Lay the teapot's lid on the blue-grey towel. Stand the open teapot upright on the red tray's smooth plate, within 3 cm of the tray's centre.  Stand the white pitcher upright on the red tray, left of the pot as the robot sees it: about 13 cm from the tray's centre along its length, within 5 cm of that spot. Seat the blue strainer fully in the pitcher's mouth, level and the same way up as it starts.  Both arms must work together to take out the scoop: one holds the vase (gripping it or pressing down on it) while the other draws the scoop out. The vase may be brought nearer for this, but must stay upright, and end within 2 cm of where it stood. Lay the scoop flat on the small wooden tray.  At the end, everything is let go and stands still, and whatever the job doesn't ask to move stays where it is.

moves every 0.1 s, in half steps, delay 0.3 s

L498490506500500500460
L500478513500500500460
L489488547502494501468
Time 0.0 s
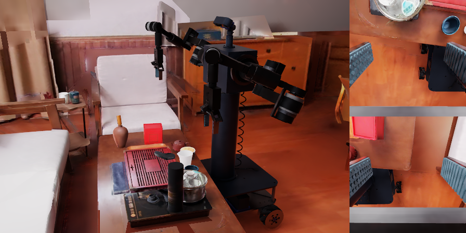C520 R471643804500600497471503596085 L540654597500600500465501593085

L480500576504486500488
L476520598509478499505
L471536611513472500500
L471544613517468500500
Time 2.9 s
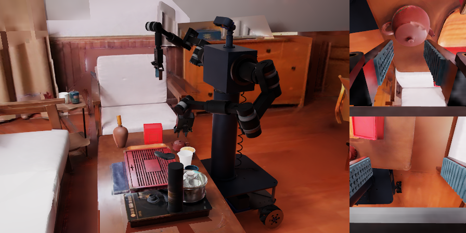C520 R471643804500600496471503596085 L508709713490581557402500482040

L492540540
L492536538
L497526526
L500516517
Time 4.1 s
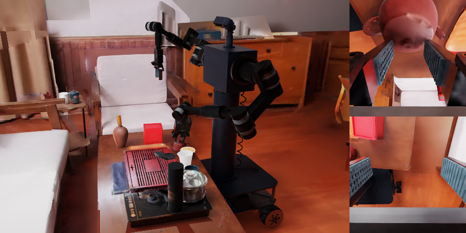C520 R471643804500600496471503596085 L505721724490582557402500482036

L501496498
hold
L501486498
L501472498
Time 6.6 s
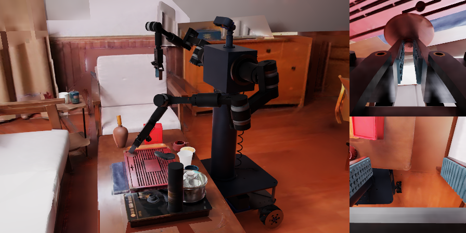C520 R471643804500600496471503596085 L437703644443582505493501400012

L465576463500480500500
L483560483500492500500
L496538499
L499518502
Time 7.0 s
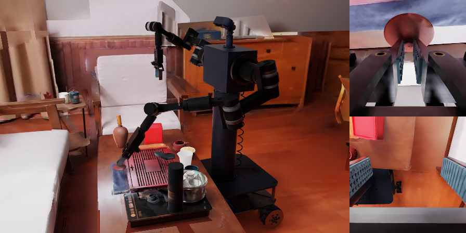C520 R471643804500600496471503596085 L425715629443582491516500401012

hold
hold
hold
hold
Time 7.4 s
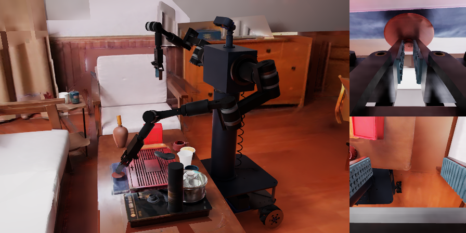C520 R471643804500600496471503596085 L423722628444582490518501402012

L500510500
L500518500
L500526500
L500532500
L501524503
L501512503
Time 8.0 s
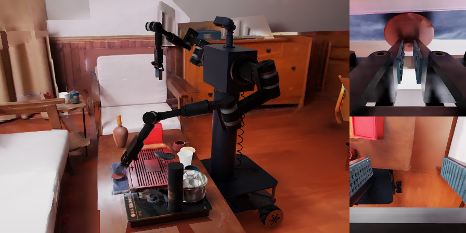C520 R471643804500600496471503596085 L423725628443582490518501402012

L500504500
hold
hold
hold
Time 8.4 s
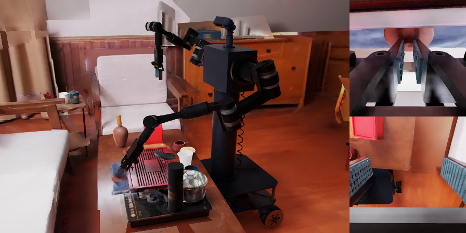C520 R471643804500600496471503596085 L423729628443582490518501402012

L500500500498500499525
L500500500500500500525
L504486501500500500518
L509472503
L526450516499502497500
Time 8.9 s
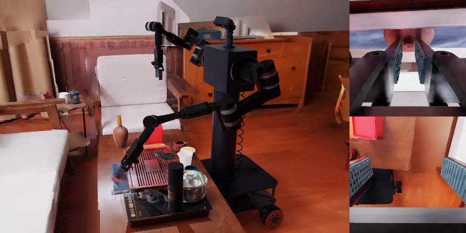C520 R471643804500600496471503596085 L423729628443582490518500402024

L543430527
L566434552496508492500
L581446569494514487500
L587460582497516486500
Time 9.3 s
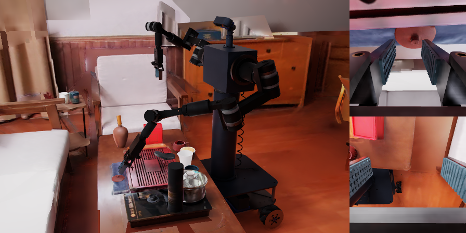C520 R471643804500600496471503596085 L428721632444583491517500401034

L587470588497516484500
L588478590496518483500
L588484595496520482500
L588488597498520482500
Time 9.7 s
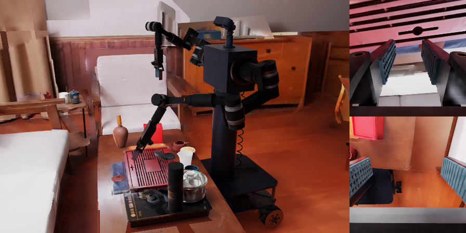C520 R471643804500600496471503596085 L445711648452587494506496400034

L586492596498520482500
L586496596498522482500
L587498599500522483500
L587502599499520485500
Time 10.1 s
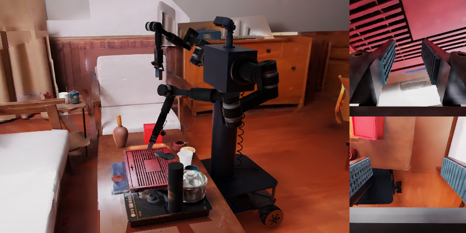C520 R471643804500600496471503596085 L465708668464593498492495400034

L584504600501520485500
L584508600501518485500
L584514600500516487500
L575518590502514490500
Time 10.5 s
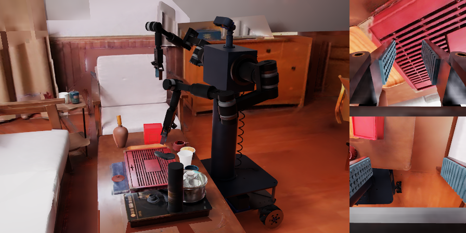C520 R471643804500600496471503596085 L483707689475597503475496403034

L566520580501510492500
L542520554501506498500
L521518529
L507510509
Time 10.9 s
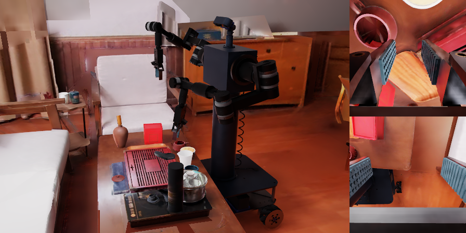C520 R471643804500600496471503596085 L501711709485599506464500407034

hold
hold
hold
L497510501
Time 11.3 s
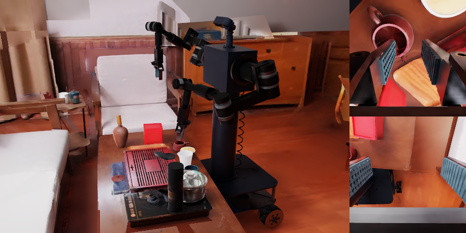C520 R471643804500600496471503596085 L505713715485599507462501407034

L496518500
L491534501
L489550502
L490550503
L494546504
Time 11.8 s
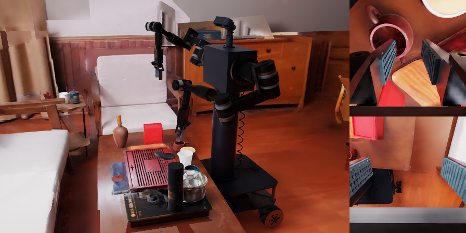C520 R471643804500600496471503596085 L504716715485599506463500407034

L497532503
L497520501
L497510501
hold
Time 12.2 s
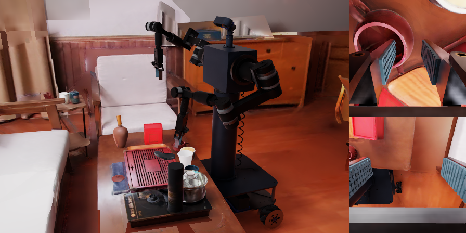C520 R471643804500600496471503596085 L502726716485599506463500407034

hold
hold
hold
L500500500500500500466
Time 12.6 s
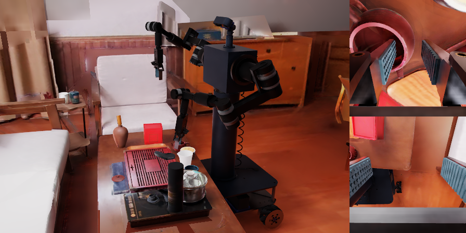C520 R471643804500600496471503596085 L502728716485599506463500407034

L500500500501500498466
L500500500500500500479
L500500500500500500495
L501500498500500500495
L502500501500500500495
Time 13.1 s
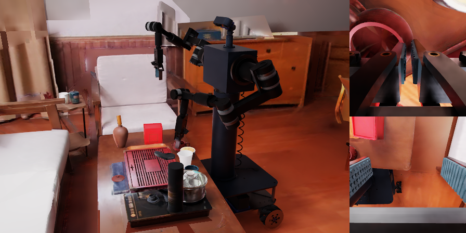C520 R471643804500600496471503596085 L502728716485599506463500407006

L500488500
L500474500
L494448487500498500495
L488426474500496500495
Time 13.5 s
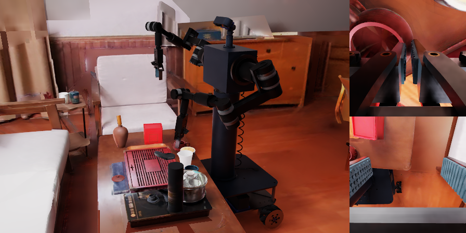C520 R471643804500600496471503596085 L502728716485599506462500407006

L475426446500490500495
L465430423500484500495
L460442408498480499495
L456454400499480502495
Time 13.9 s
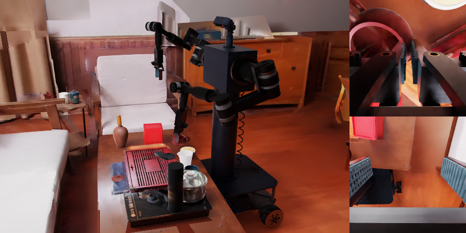C520 R471643804500600496471503596085 L501716713486599507464501407006

L456466396500478500495
L456474394500476500495
L456480396500476500495
L454484393500476500495
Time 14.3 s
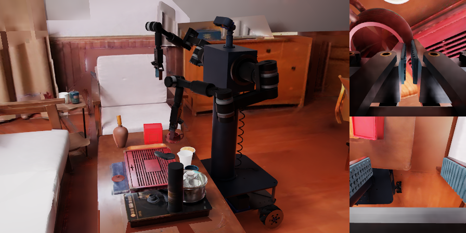C520 R471643804500600496471503596085 L492705693485599504478501402006

L454492393500478500495
L454498393500480500495
L456504394500480500495
L456510394500480500495
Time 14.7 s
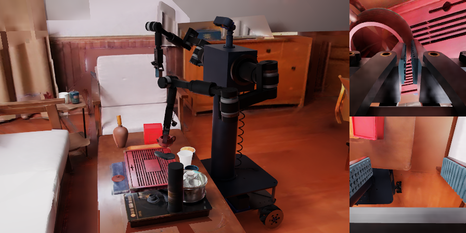C520 R471643804500600496471503596085 L482701670485599501496501400006

L461524409500484500495
L467534424500490500495
L483534455
L494528481
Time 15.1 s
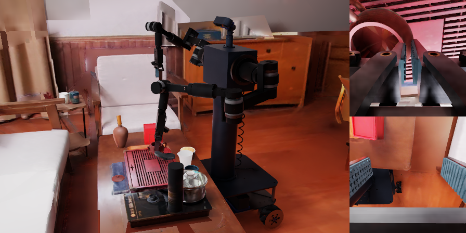C520 R471643804500600496471503596085 L472702648484599499510501401006

L498516493
L501504498
hold
hold
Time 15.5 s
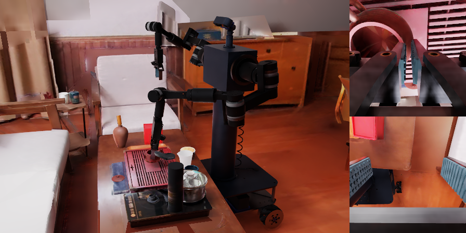C520 R471643804500600496471503596085 L469708639485599499514501401006

hold
L500508500
L500516500
L500524500
L500528500
L500522500
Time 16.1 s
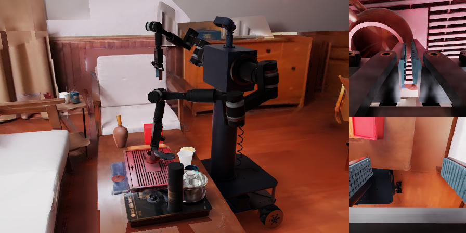C520 R471643804500600496471503596085 L469710639485599499514501401006

L502512501
L502504501
L500502500
hold
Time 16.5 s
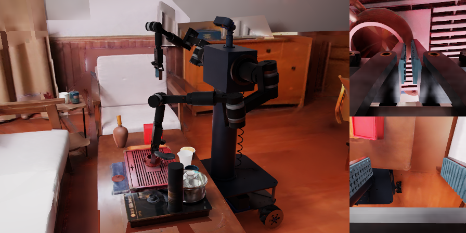C520 R471643804500600496471503596085 L469714639485599499514501401006

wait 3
L500498500500500500530
L500498500500500500530
L502486501500500500526
L504472501500500500508
L522450510501502498500
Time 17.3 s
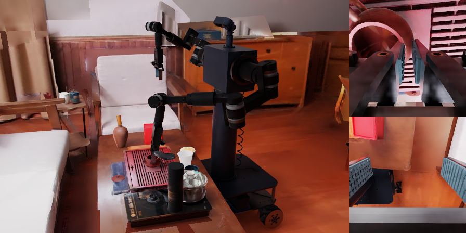C520 R471643804500600496471503596085 L469715639485599499514501401018

L540434513501506496500
L575446528505518491500
L605462544509528486500
L616478550512530485500
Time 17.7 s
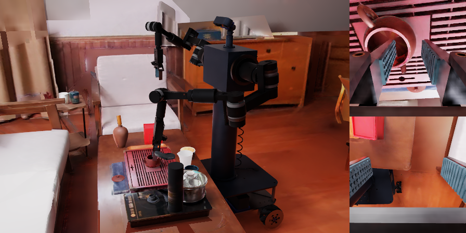C520 R471643804500600496471503596085 L473707641486599499511501401034

L619490548514532486500
L605504544512526490500
L592514541510520491500
L559520526505512493500
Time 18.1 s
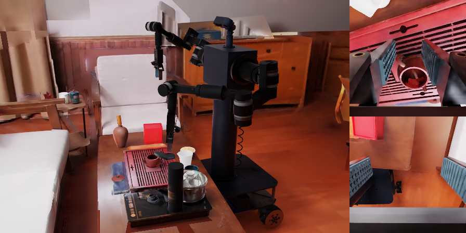C520 R471643804500600496471503596085 L495700650496600509491508401034

L529522513
L511512506
hold
hold
